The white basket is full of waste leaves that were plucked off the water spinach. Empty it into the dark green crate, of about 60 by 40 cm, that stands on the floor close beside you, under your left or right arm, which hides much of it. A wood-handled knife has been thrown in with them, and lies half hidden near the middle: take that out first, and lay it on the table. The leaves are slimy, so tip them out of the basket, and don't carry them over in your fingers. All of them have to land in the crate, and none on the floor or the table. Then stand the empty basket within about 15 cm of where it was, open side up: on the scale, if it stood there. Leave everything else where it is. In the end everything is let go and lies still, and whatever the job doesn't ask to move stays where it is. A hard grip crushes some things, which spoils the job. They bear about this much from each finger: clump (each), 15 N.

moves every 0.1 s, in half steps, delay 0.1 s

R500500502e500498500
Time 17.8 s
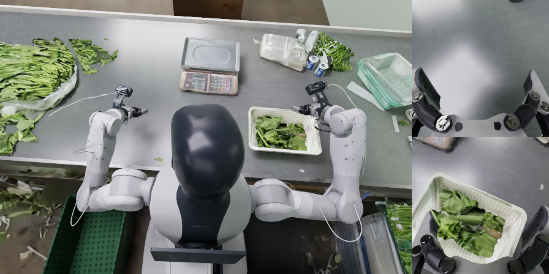C562 R618718409473560575594499535127e633718294 L421740419525560576595500469126e392746307

R499498512502498494500e502488502
R499498524505496486500e504476506
R498498532507496480500e506466506
R496502538509492475500e506454508
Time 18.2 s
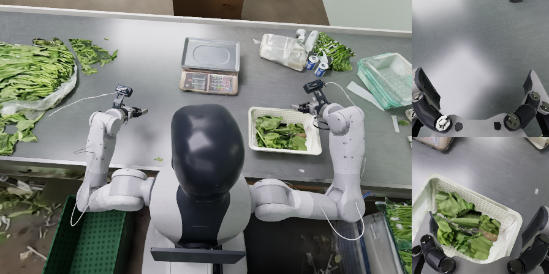C562 R618716413477559577593490536127e633714295 L421740419525560576595500469126e392746307

R490506543508488469500e507444512
R488510545506486466500e505436516
R482514543506480464500e501428518
R480522539506476462500e497420516
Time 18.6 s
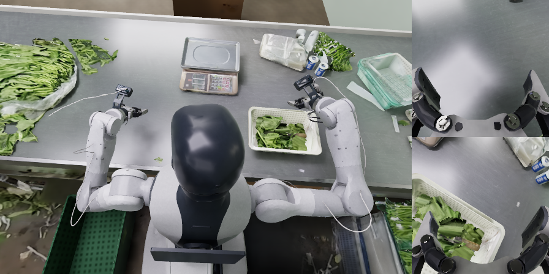C562 R615717422481559579585469543127e634704297 L421740419525560576595500469126e392746307

R484526531504472458500e491414517
R483536521498470458500e485412519
R484546509494468460500e479414521
R490558495488466463500e473414520
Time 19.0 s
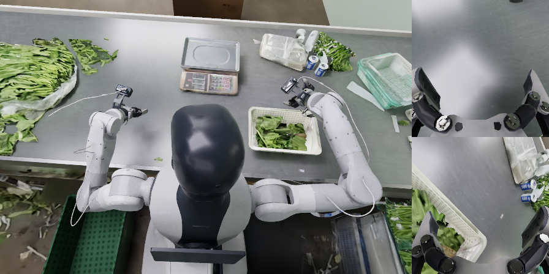C562 R611721428482561577561446558127e632687301 L421740419525560576595500469126e392746307

R499562480484466465500e467416520
R510562465480468465500e463418520
R519560453474470469500e459424518
R529552442472474473500e455428519
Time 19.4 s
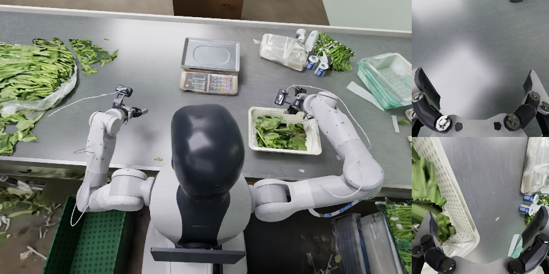C562 R610734422480576562525443578127e624668305 L421740419525560576595500469126e392746307

R538546436471480476500e453434517
R544536429469484478500e453442515
R546524433471488482500e455448515
R544516435473492485500e457456512
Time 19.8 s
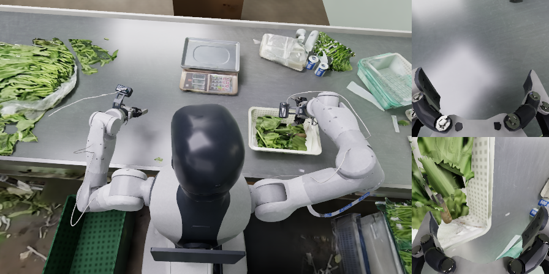C562 R617741409485590542506459591127e615656308 L421740419525560576595500469126e392746307

R541508442477496487500e463464510
R535502450481498489500e468472506
R526498464486498493500e476480505
R515498479492500496500e486488503
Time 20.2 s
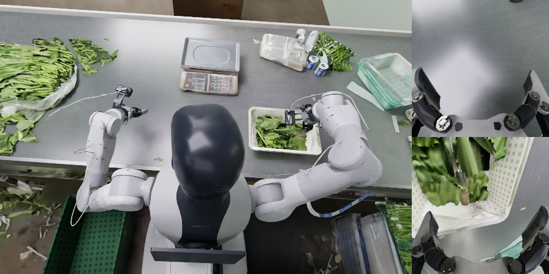C562 R623742398491595529501471596127e609650310 L421740419525560576595500469126e392746307

R508500492e494496500
R502502496
hold
hold
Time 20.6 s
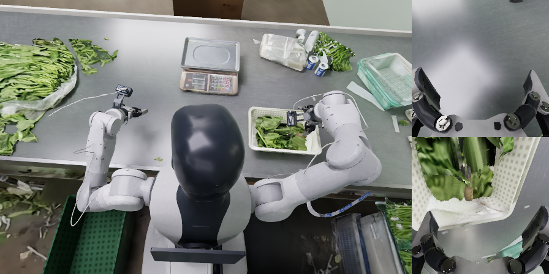C562 R624742398492596528501472596127e608649311 L421740419525560576595500469126e392746307

hold
R506510496498500500486
R512520495496500500486
R522538491492500500462e488502537
R530550490490500501469e487506549
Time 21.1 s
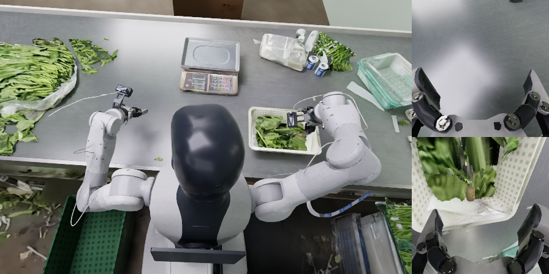C562 R625746397490596525501474597103e608651313 L421740419525560576595500469126e392746307

R537556486486502497460
R537554486488500499467
R526552493492500500460
R518548497494502500473e494516540
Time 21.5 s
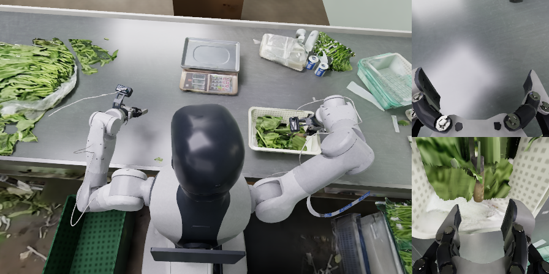C562 R632756394491598518501482598050e607653321 L421740419525560576595500469126e392746307

R510538499496500500486e486510539
R512530497
R506524500
R502520502
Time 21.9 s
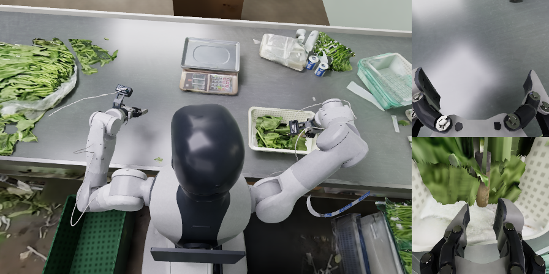C562 R634763394491598516501484599036e607656326 L421740419525560576595500469126e392746307

R498516504
R498516504e491506519
R498514504e491504521
R502516502
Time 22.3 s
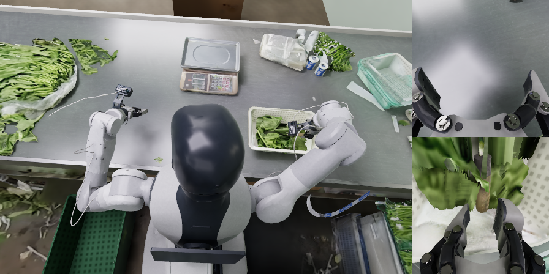C562 R633766395491598516501484599036e607657328 L421740419525560576595500469126e392746307

R502512502
R500506504
hold
hold
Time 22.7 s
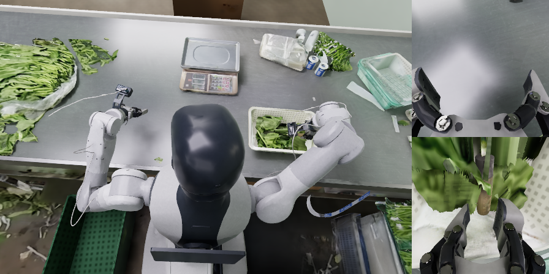C562 R633768395491598516501484599036e606658330 L421740419525560576595500469126e392746307

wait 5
R500506500
R500512502
R498512502
R498512502
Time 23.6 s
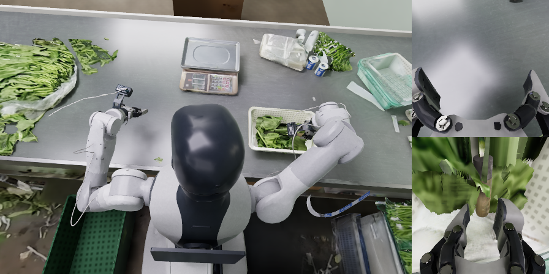C562 R633769395491598516501484599036e607658330 L421740419525560576595500469126e392746307

R498514502
R498512502
R498512502
R500514502
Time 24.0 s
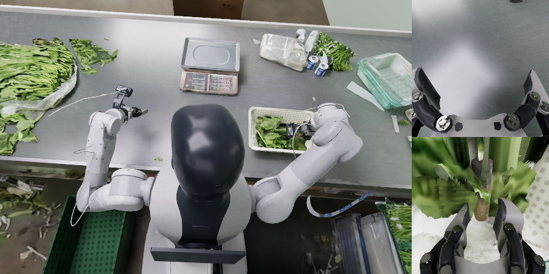C562 R633771396491598516501484599036e607660331 L421740419525560576595500469126e392746307

R500512500
R498512500
R498514502
R498514502
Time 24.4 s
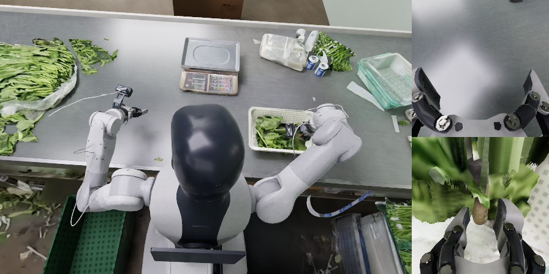C562 R633773396492598516501484599036e607661332 L421740419525560576595500469126e392746307

R498510498
R498506498
R498504496
R498504496
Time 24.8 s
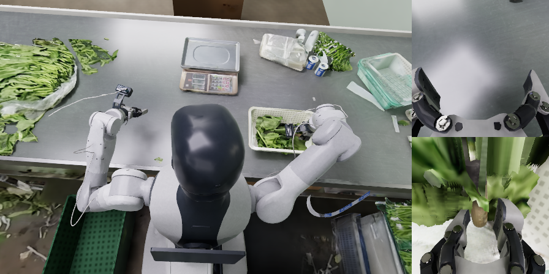C562 R633774397492598516501484599035e607662333 L421740419525560576595500469126e392746307

R498504496
R498504496
R498504496
R498504496
R498504496498500500495
R498504496498500500495
R498504496498500500490
R498502498498500500490
R498502498498500500490
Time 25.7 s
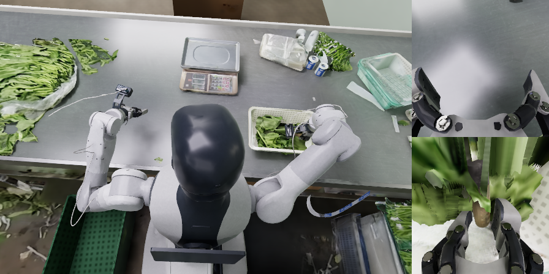C562 R633775397492598516501484599027e607662333 L421740419525560576595500469126e392746307

R498500500500500500490
R500500500500500500495
R500500500500500500495
R500490498500500500495
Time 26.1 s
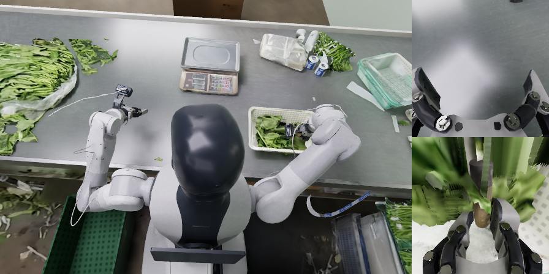C562 R633775397492598515501485599025e607661333 L421740419525560576595500469126e392746307

R500482496500500500505
R502466496
R502454494
R504448496
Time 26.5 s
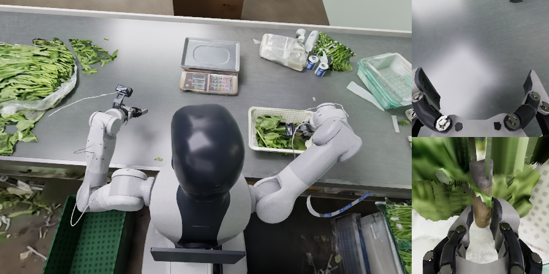C562 R632771396491598515501485599025e606659331 L421740419525560576595500469126e392746307

R504448496
R504444494
R504440492
R503424490
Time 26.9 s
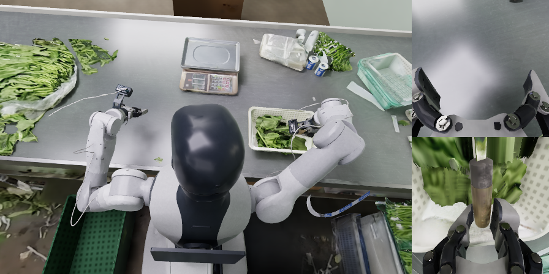C562 R632759394491598515501485599025e603653327 L421740419525560576595500469126e392746307

R503412488e461460478
R506424492e459466488
R510444491
R508472496
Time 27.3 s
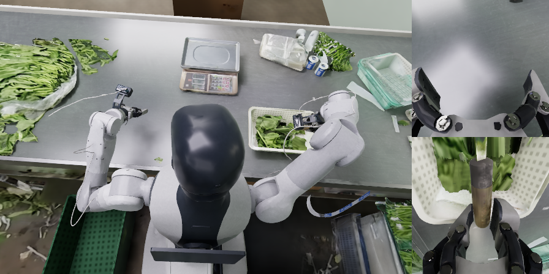C562 R632745392491598515501485599025e598647323 L421740419525560576595500469126e392746307

R504488500
R502498500
hold
R502498500
R502498500
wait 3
R508500498500504500500
R516500493500510500500
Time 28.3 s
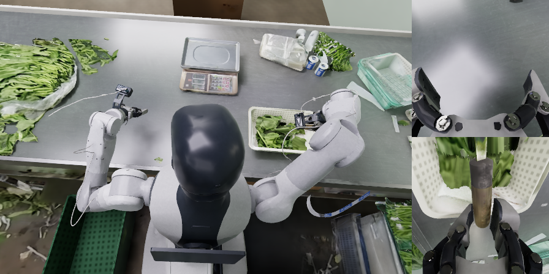C562 R633744391492598515502485599025e597646323 L421740419525560576595500469126e392746307

R533502486502522500500
R549504481504530498500e490498509
R559508475502534496500e487498515
R564510468500536494500
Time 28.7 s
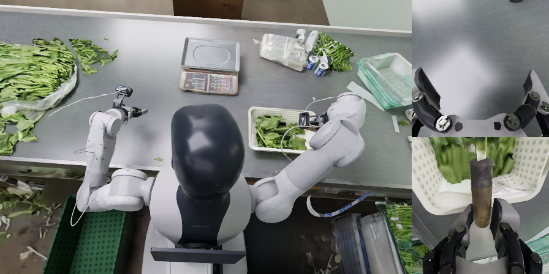C562 R642744389496598519521482596025e597646323 L421740419525560576595500469126e392746307

R564510468500538496500
R562508470502540498500
R565508472502540498500e497508520
R564510470502538496500e495510526
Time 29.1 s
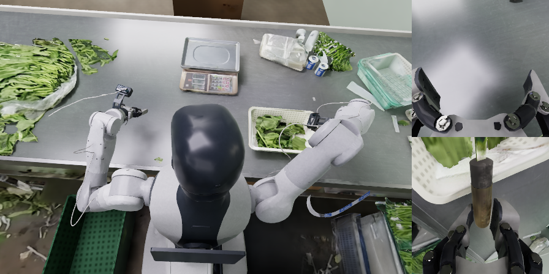C562 R654745383503598521547480586025e597647325 L421740419525560576595500469126e392746307

R568510468500538494500
R564508468502538496500
R564508470502538496500
R564510468502538496500
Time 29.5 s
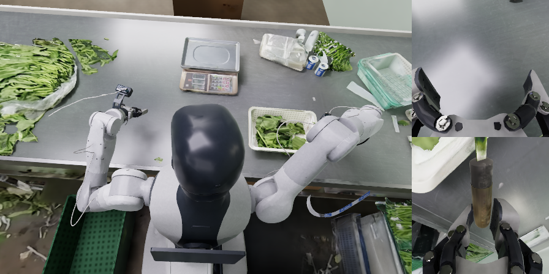C562 R667747377512597521568477569025e597650329 L421740419525560576595500469126e392746307

R559514473500538498500
R551520475498538498500
R533532484496536500500
R517542487494536504500
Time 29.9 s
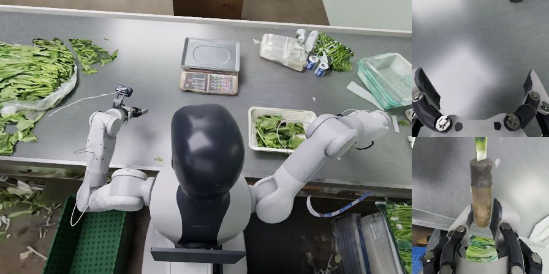C562 R676750373518597517585476547025e599655334 L421740419525560576595500469126e392746307

R508550492492536506500
R506554494492536506500
R504558494492534506500
R504556494492530504500e526534507
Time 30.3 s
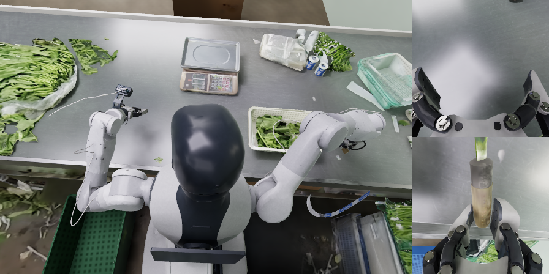C562 R677760372516598509596482523025e600663341 L421740419525560576595500469126e392746307

R502536496494516502500e529512486
R494528508500508504500
R499526510502506502500
R500532500498506502500e523512489
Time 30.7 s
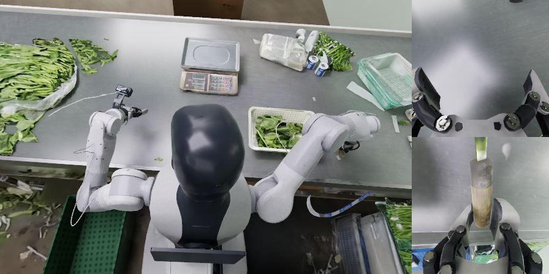C562 R677767372515599505598484515025e604666341 L421740419525560576595500469126e392746307

R502526498e525506483
R498518508502502502500
R498510508
R500512502
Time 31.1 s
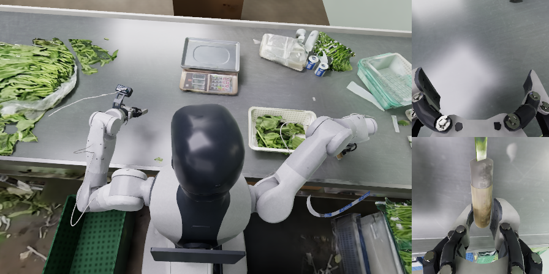C562 R677771371515599504598485513025e607668340 L421740419525560576595500469126e392746307

R500516500e517502485
R500518500e519502481
R498514506
R500506504
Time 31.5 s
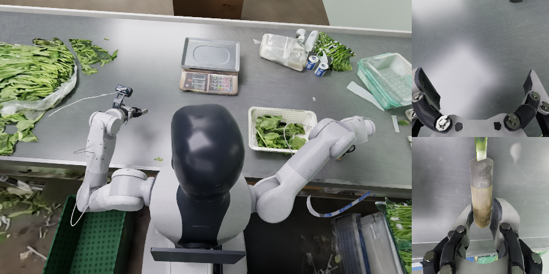C562 R677774371515599504598485512025e609669338 L421740419525560576595500469126e392746307

hold
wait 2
R500502502500500500490
hold
hold
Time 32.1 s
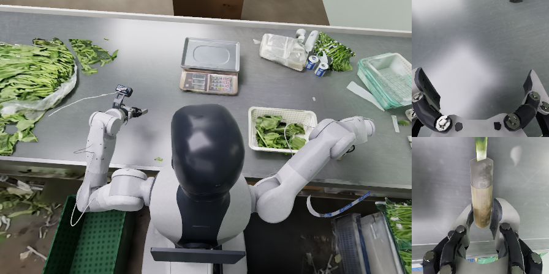C562 R677774372515599504598485513025e609669338 L421740419525560576595500469126e392746307

hold
hold
R500496500500502500514
R500490500500502500513
R504466498502502500529
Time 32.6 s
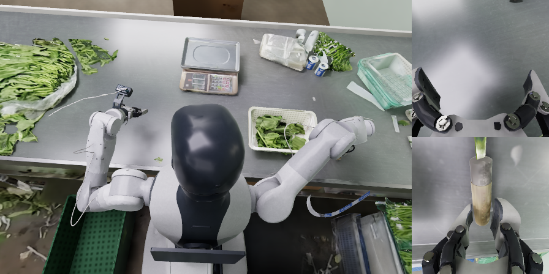C562 R677774371515599503598485512035e609668337 L421740419525560576595500469126e392746307

R508444498504502500521
R525426489510510501519e517468447
R539418480514516505509e530472430
R549420479520520507506
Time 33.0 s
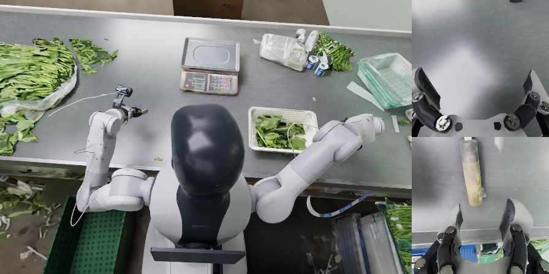C562 R681763369514599506599486507060e610664332 L421740419525560576595500469126e392746307

R555426479520522505500
R543448478514516503500
R529466484508510502500e525502453
R512484493504504502500e520504465
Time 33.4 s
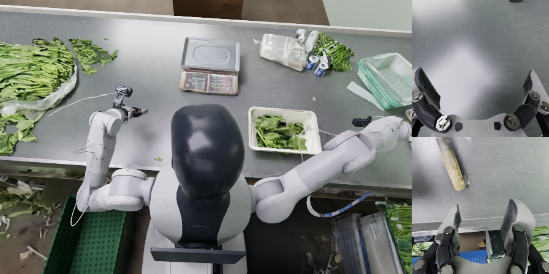C562 R690751364512598514599489493063e615663322 L421740419525560576595500469126e392746307

R502492508506500502500
R498496506
hold
hold
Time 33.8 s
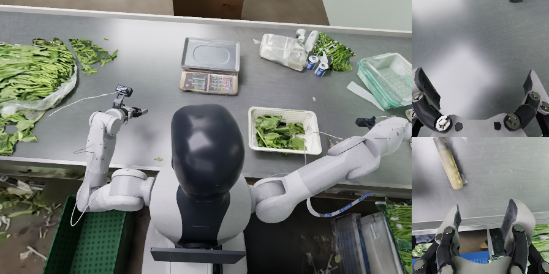C562 R691750364512598517599490491063e617663318 L421740419525560576595500469126e392746307

L506500502500502498500e500500502
L526500505500506492500e502502508
L555498509499512484500e507504518
L585494513499516476500e512506527
L609490514498522470500e516508537
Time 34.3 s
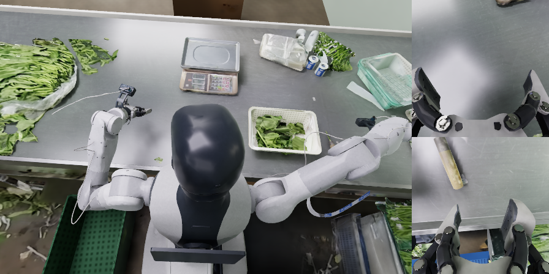C562 R690750364511598517599490491063e617663318 L429740420535558574593492463126e393746310

L631484511496528466500e519508545
L649476506494530460500e521504553
L664466499494534456500e525502561
L674458488490536457500e530498566
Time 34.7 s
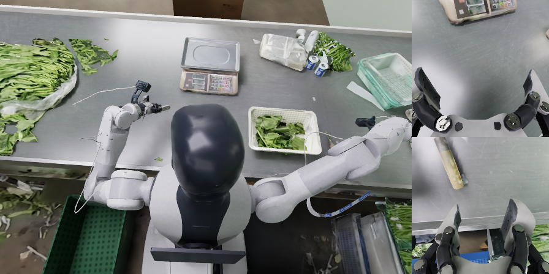C562 R690750365511598517599490491063e617663318 L457736421563547562578467446126e397747319

L679450476486538457500e532492574
L680444464482540457500e534486578
L676446454478540461500e537480580
L671448444474540467500e539472582
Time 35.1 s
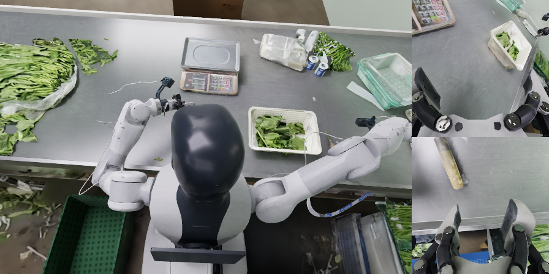C562 R690750365511598517599490491063e617663318 L498724414591524533540436435126e404745335

L663456437468540474500e541464584
L653466433465536480500e541456582
L641480434465532490500e542448578
L629496437466528498500e542442574
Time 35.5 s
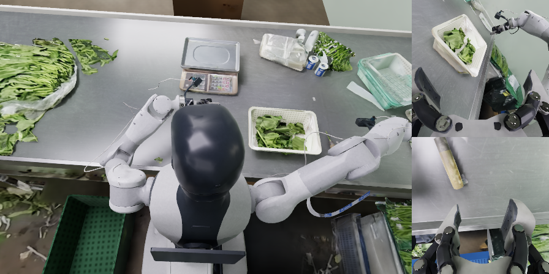C562 R690750365511598517599490491063e617663318 L526716402599513506514418445126e411738349

L615512443464522506500e542436568
L601532452465516514500e542432562
L586546463469510520500e539428554
L571560476473506526500e539426548
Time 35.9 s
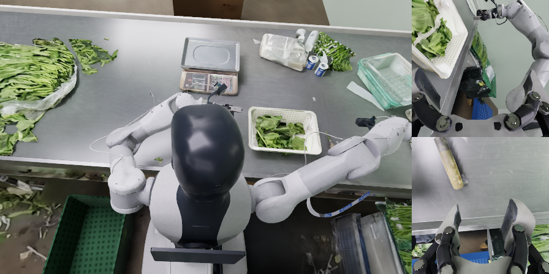C562 R690750365511598517599490491063e617663318 L550719390598516487512405470126e420724363

L554570491476500529500e536426540
L538576506480494531500e534428532
L523576519486490531500e530430526
L510572530490486531500e527434521
